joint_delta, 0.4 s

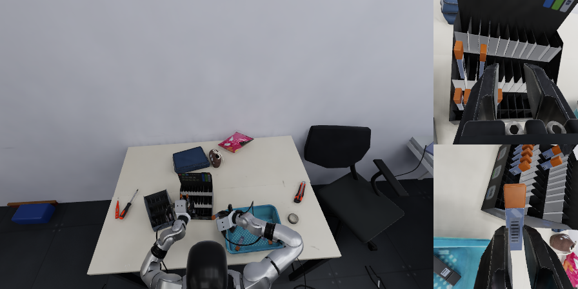R joints -76 -74 69 -31 24 20 21, 295 -45 134, 46 64 -61, 70 16 69, 15. L joints -37 43 -14 -27 -84 39 49, 363 98 148, 90 -23 -36, -15 -96 24, 25. Camera -92 -32 1077, 67 -2 -75, -7 -100 -3

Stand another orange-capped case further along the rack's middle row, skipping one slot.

R361708396777795845703485 L636325527364396370530501
